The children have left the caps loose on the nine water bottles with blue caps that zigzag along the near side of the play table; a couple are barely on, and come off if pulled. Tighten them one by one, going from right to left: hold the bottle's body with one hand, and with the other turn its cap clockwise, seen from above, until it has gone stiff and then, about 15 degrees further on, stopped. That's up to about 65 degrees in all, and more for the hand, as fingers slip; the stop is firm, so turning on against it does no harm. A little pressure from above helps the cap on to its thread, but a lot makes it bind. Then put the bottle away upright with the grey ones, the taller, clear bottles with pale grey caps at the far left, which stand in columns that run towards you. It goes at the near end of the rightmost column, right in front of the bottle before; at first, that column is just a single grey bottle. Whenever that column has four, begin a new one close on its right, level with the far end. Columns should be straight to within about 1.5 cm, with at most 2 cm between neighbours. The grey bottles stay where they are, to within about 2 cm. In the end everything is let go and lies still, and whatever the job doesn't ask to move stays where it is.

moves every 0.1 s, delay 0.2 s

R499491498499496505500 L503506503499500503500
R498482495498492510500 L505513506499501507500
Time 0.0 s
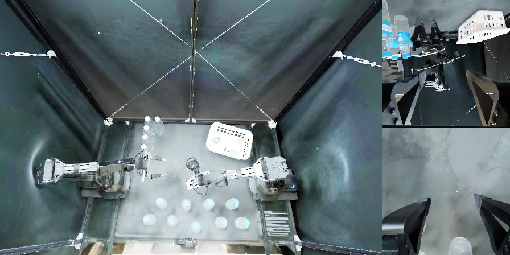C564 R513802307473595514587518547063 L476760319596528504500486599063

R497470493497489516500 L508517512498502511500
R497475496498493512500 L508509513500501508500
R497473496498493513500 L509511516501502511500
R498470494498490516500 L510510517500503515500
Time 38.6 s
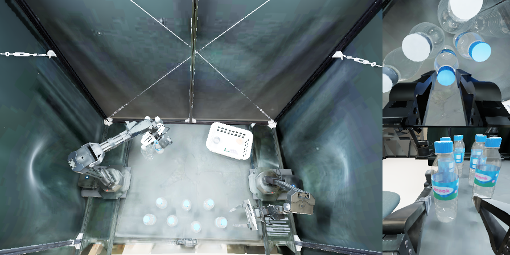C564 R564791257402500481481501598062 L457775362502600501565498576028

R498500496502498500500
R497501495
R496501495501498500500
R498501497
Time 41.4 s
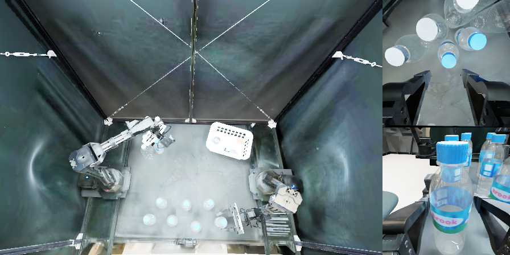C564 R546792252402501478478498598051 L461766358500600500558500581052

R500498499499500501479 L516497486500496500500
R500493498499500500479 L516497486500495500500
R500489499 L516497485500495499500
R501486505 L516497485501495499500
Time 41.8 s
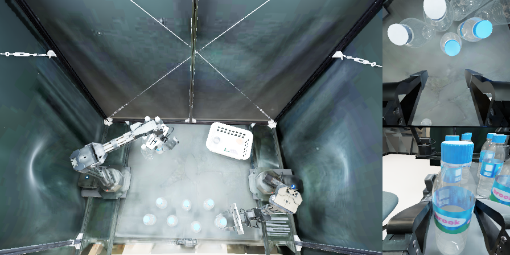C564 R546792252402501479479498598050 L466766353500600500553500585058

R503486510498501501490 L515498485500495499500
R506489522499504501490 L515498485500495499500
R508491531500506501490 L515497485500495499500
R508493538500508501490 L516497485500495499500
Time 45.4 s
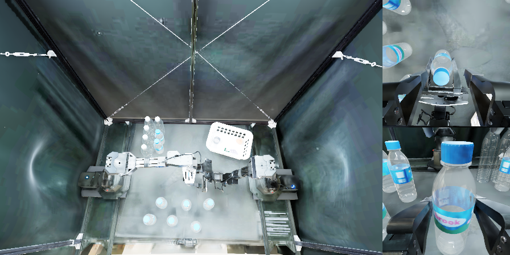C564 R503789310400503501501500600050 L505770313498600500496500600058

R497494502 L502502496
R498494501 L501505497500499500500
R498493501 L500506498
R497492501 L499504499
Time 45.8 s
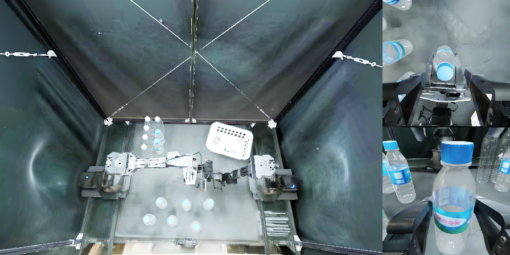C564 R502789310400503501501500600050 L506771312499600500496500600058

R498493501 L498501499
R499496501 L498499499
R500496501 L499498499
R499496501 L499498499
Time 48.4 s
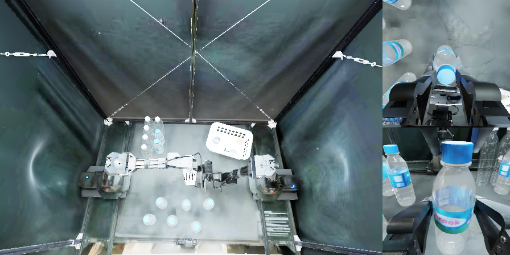C564 R501788311400501502502500600050 L506772312500600500503500600028

L501502501500550500490
L501502501500550500490
L501502501500550500490
L501503501500551501490
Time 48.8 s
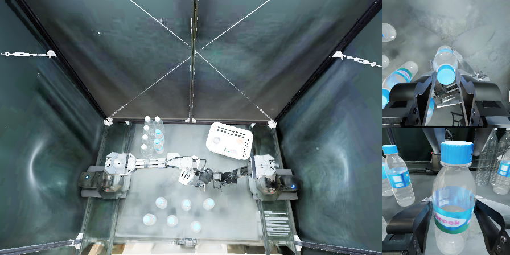C564 R501788311400501502502500600050 L507772312500600500562500578028

L500502501500551501490
R500501497 L500503501500533501490
R500501495 L500502501500514501490
R500500494500499500514 L499502500500504501490
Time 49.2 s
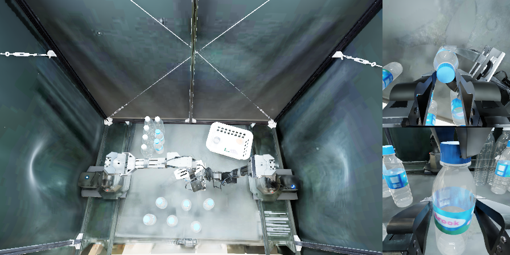C564 R501788312400501504504500600050 L507772312500600500595500533027

R500501494500499500514 L499502500
R500501495500499500511 L499503500
R500503501
R500504502 L500502502
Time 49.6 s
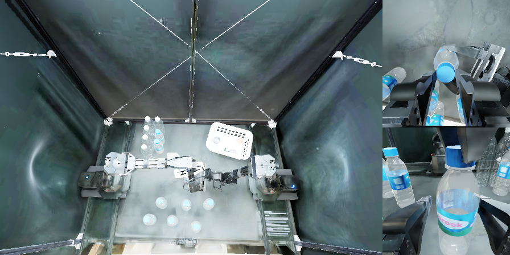C564 R501787310400500502502500600063 L507772311500600500596500529027

R500504502
R500504502
R500504502
R500503501
R500503501
R500503501
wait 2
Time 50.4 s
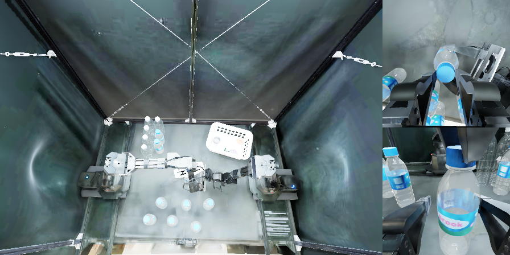C564 R501787311400500503503500600063 L507772312499600500596501529027

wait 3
R506500501 L496499500
R511500502500501500500 L492497499500498499490
R523501500500503500500 L484498501500496500490
R531501498500504500500 L479493504500494499490
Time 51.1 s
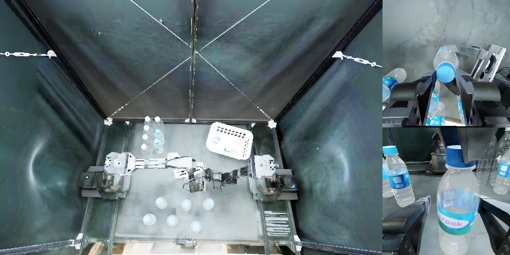C564 R502788311400501503503500600063 L506774312498600500596502529027

R537499493500504500500 L474492509500492498490
R540499490500504501500 L471492512501491498490
R541499488500504501500 L469493514501490498490
R541499487501504500500 L468494517500489498490
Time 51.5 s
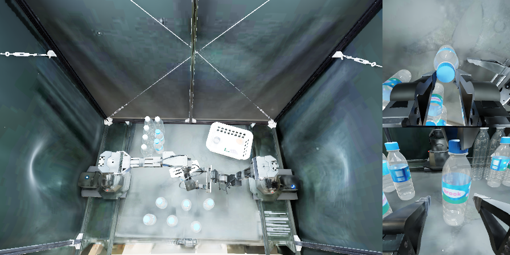C564 R513789310400501508508500600063 L498773315498600500593502537027

R541501486501504500500 L468495519500489498490
R540501486500504500500 L468496520500489499490
R540502485500504500500 L468496521501489499490
R540503484500503499500 L468497521501488499490
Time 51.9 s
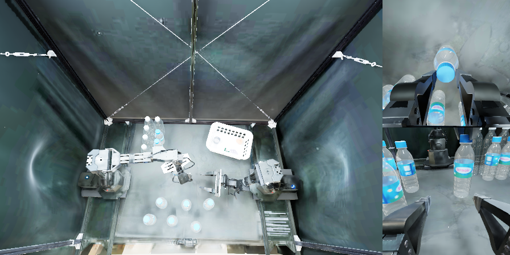C564 R526789305401500512512500599063 L487773323498600500587501549027

R539503482 L469497521501488499490
R538504482 L469498522500488499490
R535505479501499499500 L470498522500489499490
R533505477501497499500 L471499523501489499490
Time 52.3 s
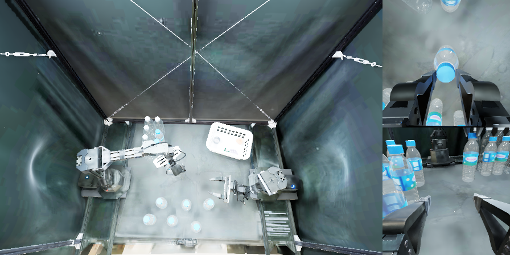C564 R538789297401499514514501599063 L476772331498600501579501561027

R527505476501494499500 L473500521501490500490
R521505477502493499500 L475500518501491500490
R513504488502496498500 L484500510500494500490
R508503490502496498500 L488500508500496499490
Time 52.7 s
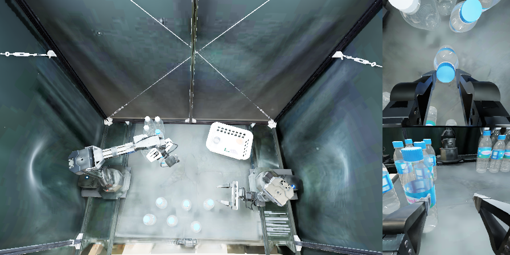C564 R546790287400499507507501600063 L466771340498600502571500571027

R504504489501494498500 L489501507500496499490
R503502492501495499500 L491501505500497499490
R503502492502496499500 L492503504500498500490
R503502491502496499500 L493504504500498500490
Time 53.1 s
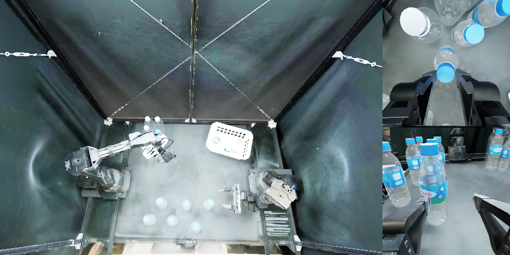C564 R548791283400500502502501600063 L461771344499600502566499575027

R502502493501496499500 L495504502
R500502494501497500500 L497504501
R499502495501497500500 L498506501
R500502497 L498505500
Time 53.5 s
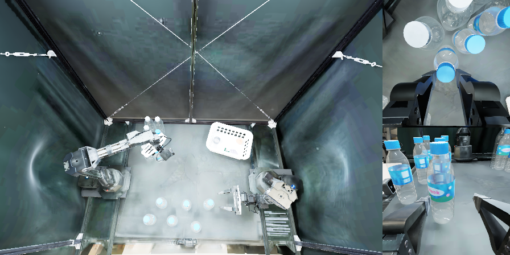C564 R548791279400500497497500600063 L459772345498600502565499576027

R500501498501498499500 L498506500
R499502498501498499500 L499507499
R498501496501498500500 L500508499
R498500495501497500500 L500509498
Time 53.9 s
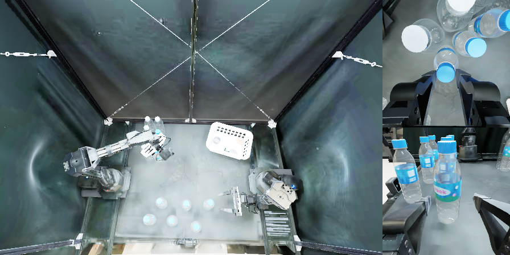C564 R547791277400500493493500600063 L459774346498600502565499576027

R500501498 L500506498
R500502501 L500504498
R501501503 L500502498
R501501504 L500502498
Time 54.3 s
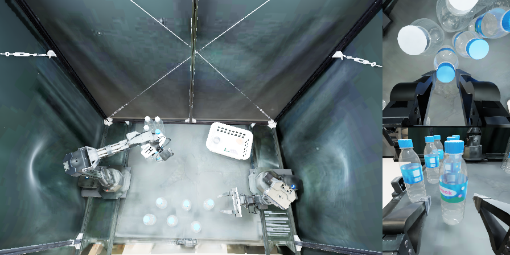C564 R547791275400500490490500600063 L459775346499600502565499576027

R501501504 L500502498
R501501504
R501501504
R501501503
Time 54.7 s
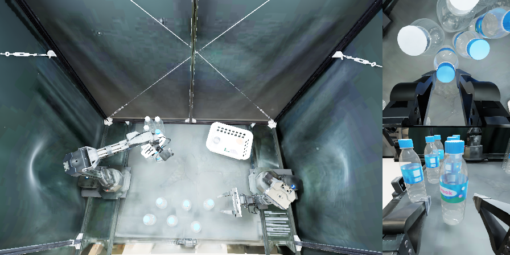C564 R547791275400500490490500600063 L458776346499600502565499576027

R501501502
R501501501
R501501501
hold
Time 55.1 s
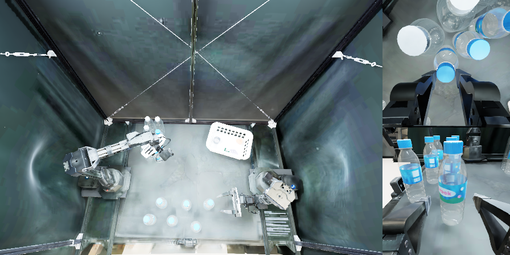C564 R547791276400500491491500600063 L459776346499600502565499576027

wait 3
R493500501 L500500500500499500521
R485500501 L500500500500499500521
R474499501 L500501500500500500514
R466497498
R465495496 L500495500
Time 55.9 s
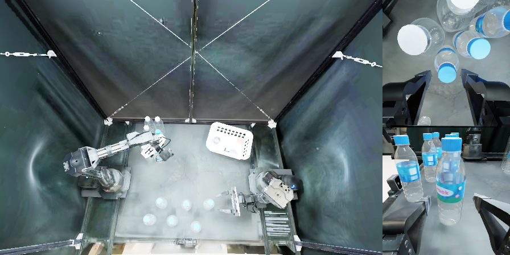C564 R543793277400502491491498600063 L459776346499600502565499576047

R468494495 L500489500
R475494494498500502500 L503483500500499500500
R480493494 L505479500500498499500
R486493495 L509479498500497499500
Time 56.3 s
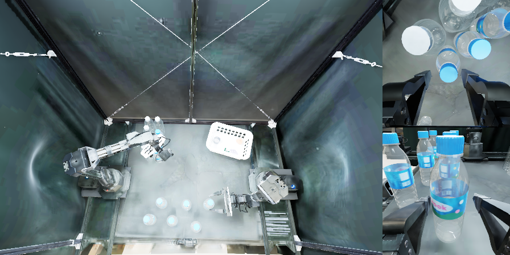C564 R533793276400503491491498600063 L458774345498600502565500576047

R490493496 L511480496500497499500
R493493497 L514484494500496499500
R495493497498500503500 L516488493499495499500
R496493497498500503466 L519492493500494500511
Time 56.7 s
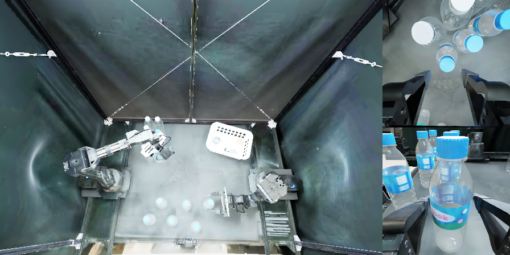C564 R531793276400503491491498600063 L461767344498600502562499579047

R496494497499500502466 L519495493500494500511
R496495497499500502478 L520498492500494500506
R497495498499500502478 L520499492500494499500
R498490499499500502478 L520500492500493500500
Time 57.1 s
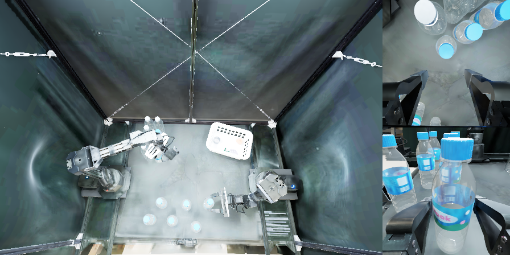C564 R531793275400502491491498600051 L466765341498600502555500583057

R499485499 L521499492500493500500
R498484503 L521499492500493499500
R496484507 L521499492500494499500
R492488516500502501490 L520498492500494499500
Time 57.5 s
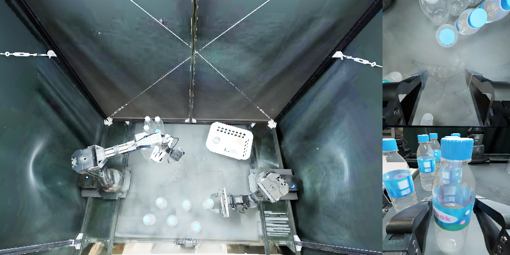C564 R530790275400501491491499600051 L472765338498600502547499588057

R489491523 L520499492500494499500
R486494529500503501490 L521499491499494499500
R484494533500504501490 L520499492499493499500
R481495535499504501490 L520499492500493499500
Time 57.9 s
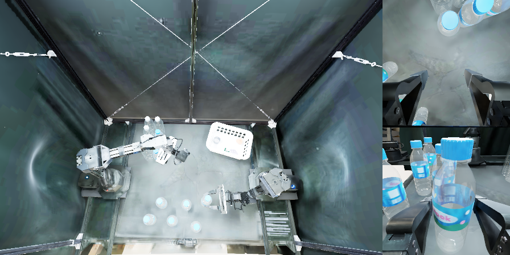C564 R526789282400502494494499600051 L478766335499600501540499591057

R479494534499504502490 L520499492500494499500
R479494534499504502490 L520499491500494500500
R479495533499504501490 L520498492500493500500
R478497533499504501490 L520498491500493499500
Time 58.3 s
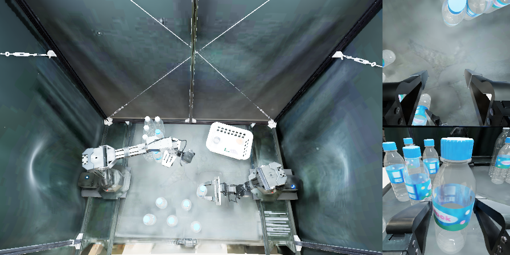C564 R519788295400501500500499600051 L484766332498600501532500595057

R477498534500504501490 L520498491500494499500
R477498532500503501490 L520498491500494499500
R478497531500503501490 L520498492500493499500
R481497526500503501490 L520498492500493499500
